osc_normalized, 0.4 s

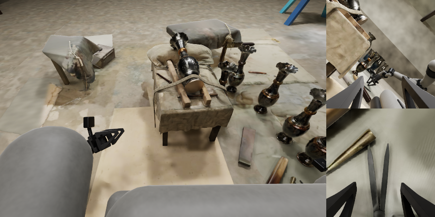R 259 -538 48, 25 6 -97, 20 -98 -1, 58. L 421 226 234, 23 -88 41, -69 15 71, 49. Base. Camera 64 60 733, 69 0 -72, -1 -100 0

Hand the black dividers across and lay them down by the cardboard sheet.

[-0.002, -0.003, -0.105, -0.018, -0.004, -0.007, -0.28, 0.000, 0.000, 0.000, 0.000, 0.000, 0.000, -0.09, 0.000, 0.000, 0.000]
